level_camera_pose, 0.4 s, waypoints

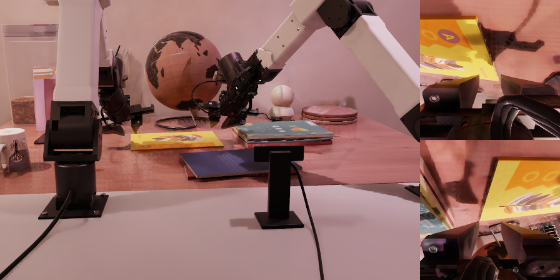R 21 255 1216, -36 67 65, -93 -17 -33, 31. L -212 262 1174, 13 69 71, -98 17 2, 30. Camera 296, 0 24 97, 100 0 0
R505564554464567565407483467031 L447566544513569571402517502030

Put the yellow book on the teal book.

R506570553465570562407483467030 L447569544513569571401517501029
